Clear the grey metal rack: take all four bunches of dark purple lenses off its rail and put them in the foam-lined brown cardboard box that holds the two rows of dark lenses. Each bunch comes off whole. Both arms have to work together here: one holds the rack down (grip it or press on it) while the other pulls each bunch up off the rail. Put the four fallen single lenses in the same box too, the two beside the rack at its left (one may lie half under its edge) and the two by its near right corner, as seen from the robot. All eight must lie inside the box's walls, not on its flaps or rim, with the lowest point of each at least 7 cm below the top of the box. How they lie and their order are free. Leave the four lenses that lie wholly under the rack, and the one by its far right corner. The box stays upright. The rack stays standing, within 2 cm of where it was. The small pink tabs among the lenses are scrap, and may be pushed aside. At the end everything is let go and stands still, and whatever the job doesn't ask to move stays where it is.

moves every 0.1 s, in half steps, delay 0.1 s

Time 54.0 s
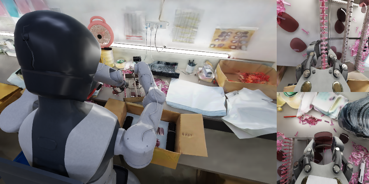C545 R500676487492566574600500510057e521632363 L472685444518584551596474509015e402585386

R501504499499500499460
R501488499
R501472496
R500454494
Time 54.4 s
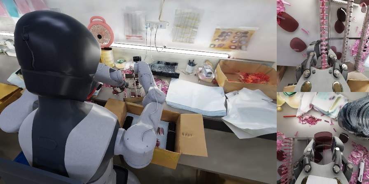C545 R500674487493567574600500510057e522631363 L473685444518584551596474509015e402585386

R500448492
R503454489
R503460489
R504478493
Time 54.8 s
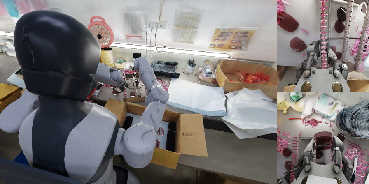C545 R500665485493567574600500510057e524629363 L473685444518584551596474509015e402585386

R503492497
hold
hold
hold
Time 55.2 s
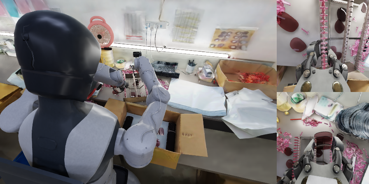C545 R501664485493567574600500510057e527628362 L472685444518584551596474509015e402585386

R499502473499492501490 L500500500500500500530
R498504449497486500490 L500500500500500500530
R504506435499484499490 L499476499501502501524
R502506428499484499490 L496452496499502501506
R502506425499482499490 L477462494494514508530
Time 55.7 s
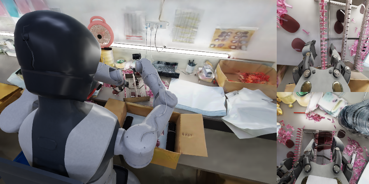C545 R499664473485568572598500521057e538631355 L472680444518584551596475508043e401582385

R504506427499482499490 L458488491490526515530
R504506427497482497490 L442516489488528520519
R502506425497482497490 L441522491487526518500
R501504426499482499490 L441526488486526520500
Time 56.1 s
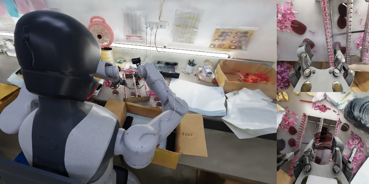C545 R499665458476569568594499534057e549633346 L463680442517590541599486490073e397578383

R501506426499484499490 L441524491487528521500
R502506425499484499490 L449522491488528520500
R500506425499482499490 L452518494488526520500
R504506427497482497490e532510449 L468510495490520515500
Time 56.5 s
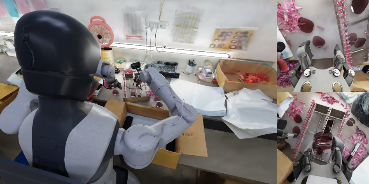C545 R498666443468570564589499546057e557634336 L453684440512595529596497471073e396576383

R502506425497482497490e529510449 L480504497494514511500
R501506426499482499490 L492502497497508506500
R501506426499482499490 L497502497
R502506428499484499490 L500504497
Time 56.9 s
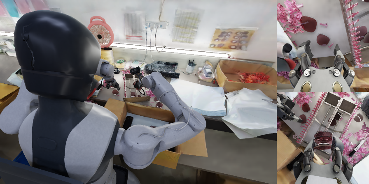C545 R497667428461571558582498557057e563635326 L451684440509596527594501465073e397576382

R501504426499484499490 L499504496
R501506426499484499490 L499504496
R501504426499482499490 L499504496
R501504426497482497490 L499504496
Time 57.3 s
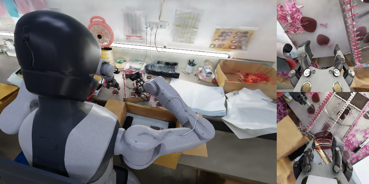C545 R497667414454572552574498567057e567633315 L451684441509596527594501465073e397576382

R502504428497484497490 L499504496
R501504426499484499490 L499504496
R501506426499482499490 L499504496
R501506426499482499490 L500502497
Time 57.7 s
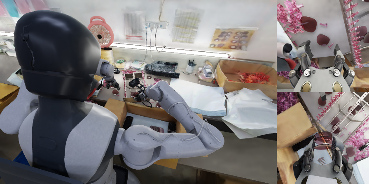C545 R496668399449573545564498577057e570629304 L451685440509596526594501465073e397576382

R501506429499484499490
R501510426497484497490
R501514426497484497490
R501520429499484499490
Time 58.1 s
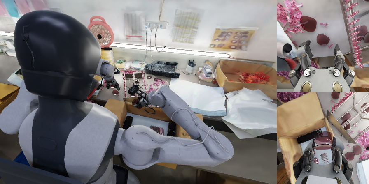C545 R496669386445574538555498583057e571625294 L451685440509596526594501465073e397576382

R501528429497484497490
R499538431496484499490
R499544434496484499490
R501552438496488499490
